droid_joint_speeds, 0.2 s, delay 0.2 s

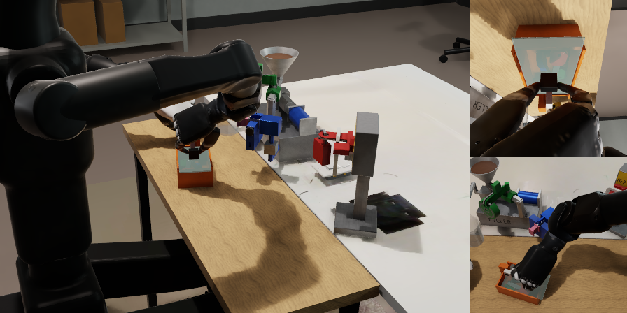R joints -95 -11 119 24 -84 -6 -63, 347 84 73, 16 48 -86, -95 32 0, 24, tips 15 88 169, 14 129 188, 6 91 124, -9 97 116, -31 110 118. L joints -24 62 -43 -23 72 -4 -30, 392 302 22, 32 35 -88, 70 -71 -3, 15, tips -11 100 162, -12 141 168, -3 111 116, 11 112 111, 34 113 109. Camera -107 -1126 768, 37 79 -48, 91 -42 0

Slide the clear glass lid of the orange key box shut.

[0.02, 0.07, -0.02, 0.17, 0.01, -0.02, -0.12, 0.56, 0.000, 0.000, 0.000, 0.000, 0.000, 0.000, 0.000, 0.000, 0.000, 0.000, 0.000, 0.000, 0.000, 0.000, 0.000, 0.14, 0.22, -0.01, -0.40, 0.11, -0.13, 0.32, 1.00, 0.000, 0.000, 0.000, 0.000, 0.000, 0.000, 0.000, 0.000, 0.000, 0.000, 0.000, 0.000, 0.000, 0.000, 0.000]
